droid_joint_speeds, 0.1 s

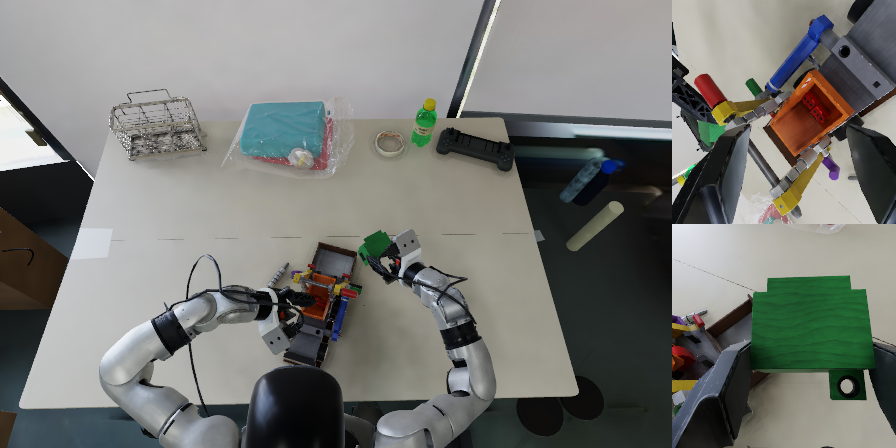R joints -42 -58 18 5 66 45 15, 395 -156 124, 70 52 -49, 52 -84 -15, 64. L joints -84 73 -71 -21 -4 -18 -46, 260 20 158, 18 -64 -75, -22 71 -67, 59. Camera -5 -37 995, 48 -2 -88, -3 -100 1

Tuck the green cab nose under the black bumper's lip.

[0.86, 0.22, -0.51, -0.16, 0.04, -1.24, 1.28, 0.72, 0.38, -0.45, -0.08, 1.46, -1.92, -0.94, -0.96, 0.00]
